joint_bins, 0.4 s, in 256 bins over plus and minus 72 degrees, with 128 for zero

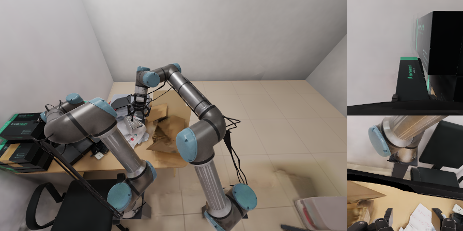R joints 123 -50 43 -58 -63 21, 404 267 304, -56 18 -81, -4 97 24, 60. L joints -42 -121 -84 -155 -153 90, 393 892 277, -35 94 0, 0 0 -100, 47. Camera -120 53 987, 64 -1 -77, -1 -100 1

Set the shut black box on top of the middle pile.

128 128 128 128 128 128 176 128 126 131 127 125 128 21
